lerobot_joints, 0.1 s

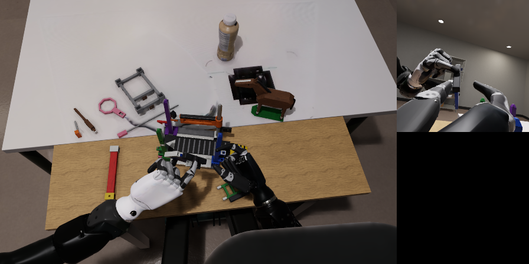R joints -9 -7 26 -20 23 2 -6, 364 4 233, 12 87 48, 95 -24 19, 30, tips -1 91 172, -1 140 179, -14 100 120, -32 100 120, -50 102 118. L joints -33 53 -61 -28 93 25 22, 366 77 234, 82 -54 -21, -26 -67 70, 59, tips -2 87 168, -7 157 175, 7 102 116, 26 106 115, 44 111 111. Camera 117 64 872, 44 -3 -90, -8 -100 0
{"right_j1.pos": -8.7, "right_j2.pos": -7.2, "right_j3.pos": 26.3, "right_j4.pos": -20.0, "right_j5.pos": 22.7, "right_j6.pos": 1.7, "right_j7.pos": -6.3, "right_grip.pos": 30, "right_thumb_x.pos": -0.6, "right_thumb_y.pos": 90.7, "right_thumb_z.pos": 171.6, "right_index_x.pos": -1.4, "right_index_y.pos": 140.4, "right_index_z.pos": 178.7, "right_middle_x.pos": -14.3, "right_middle_y.pos": 100.1, "right_middle_z.pos": 119.8, "right_ring_x.pos": -32.0, "right_ring_y.pos": 99.9, "right_ring_z.pos": 119.6, "right_little_x.pos": -50.3, "right_little_y.pos": 102.4, "right_little_z.pos": 118.4, "left_j1.pos": -33.4, "left_j2.pos": 52.5, "left_j3.pos": -60.6, "left_j4.pos": -28.5, "left_j5.pos": 93.0, "left_j6.pos": 24.7, "left_j7.pos": 21.9, "left_grip.pos": 62, "left_thumb_x.pos": -1.8, "left_thumb_y.pos": 86.7, "left_thumb_z.pos": 168.1, "left_index_x.pos": -6.6, "left_index_y.pos": 156.8, "left_index_z.pos": 174.8, "left_middle_x.pos": 7.3, "left_middle_y.pos": 102.1, "left_middle_z.pos": 116.0, "left_ring_x.pos": 26.2, "left_ring_y.pos": 106.3, "left_ring_z.pos": 114.8, "left_little_x.pos": 44.2, "left_little_y.pos": 110.9, "left_little_z.pos": 111.4}

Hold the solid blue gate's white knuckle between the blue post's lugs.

{"right_j1.pos": -8.0, "right_j2.pos": -6.5, "right_j3.pos": 27.1, "right_j4.pos": -18.5, "right_j5.pos": 22.1, "right_j6.pos": 0.1, "right_j7.pos": -5.9, "right_grip.pos": 28, "right_thumb_x.pos": -0.6, "right_thumb_y.pos": 90.9, "right_thumb_z.pos": 171.6, "right_index_x.pos": -1.4, "right_index_y.pos": 140.3, "right_index_z.pos": 178.7, "right_middle_x.pos": -14.3, "right_middle_y.pos": 100.1, "right_middle_z.pos": 119.8, "right_ring_x.pos": -32.0, "right_ring_y.pos": 100.0, "right_ring_z.pos": 119.4, "right_little_x.pos": -50.3, "right_little_y.pos": 102.4, "right_little_z.pos": 118.4, "left_j1.pos": -33.4, "left_j2.pos": 52.5, "left_j3.pos": -60.6, "left_j4.pos": -28.5, "left_j5.pos": 93.0, "left_j6.pos": 24.7, "left_j7.pos": 21.9, "left_grip.pos": 16, "left_thumb_x.pos": -1.8, "left_thumb_y.pos": 86.5, "left_thumb_z.pos": 168.2, "left_index_x.pos": -6.5, "left_index_y.pos": 156.5, "left_index_z.pos": 174.8, "left_middle_x.pos": 7.3, "left_middle_y.pos": 102.1, "left_middle_z.pos": 116.0, "left_ring_x.pos": 26.2, "left_ring_y.pos": 106.3, "left_ring_z.pos": 114.8, "left_little_x.pos": 44.2, "left_little_y.pos": 110.9, "left_little_z.pos": 111.4}
